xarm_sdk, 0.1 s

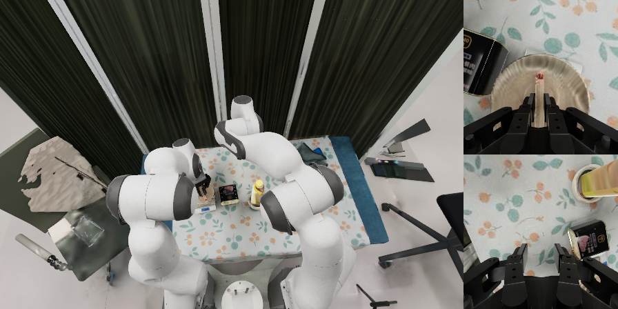R 540 26 192, -11 2 -99, -99 10 11, 35. L 390 208 64, -25 -18 -95, -52 85 -2, 12. Camera -116 24 1233, 53 3 -85, 3 -100 -2
right.set_servo_cartesian([539.9, 25.6, 191.7, 173.7, 0.4, -95.9])
right.set_gripper_position(352)
left.set_servo_cartesian([389.7, 208.0, 64.3, -178.9, -18.0, -148.9])
left.set_gripper_position(117)

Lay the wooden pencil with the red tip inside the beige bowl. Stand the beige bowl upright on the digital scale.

right.set_servo_cartesian([539.9, 25.6, 191.7, 173.5, 0.4, -96.0])
right.set_gripper_position(356)
left.set_servo_cartesian([389.6, 208.0, 65.3, -178.7, -17.6, -149.0])
left.set_gripper_position(256)
